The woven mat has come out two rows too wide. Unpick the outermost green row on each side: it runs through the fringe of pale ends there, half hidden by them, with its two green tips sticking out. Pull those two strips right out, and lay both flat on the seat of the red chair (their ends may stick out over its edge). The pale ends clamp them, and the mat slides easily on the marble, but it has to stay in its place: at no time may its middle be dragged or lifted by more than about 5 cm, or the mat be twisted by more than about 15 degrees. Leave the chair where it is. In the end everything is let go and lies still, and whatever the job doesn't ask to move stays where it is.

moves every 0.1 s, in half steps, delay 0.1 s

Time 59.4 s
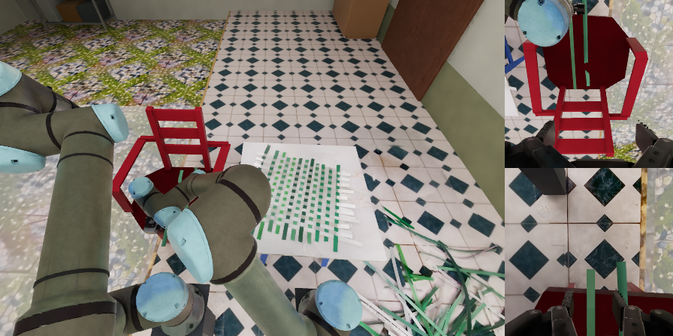C550 R412737359500600500400500506045 L391622382502587549400499505087

done
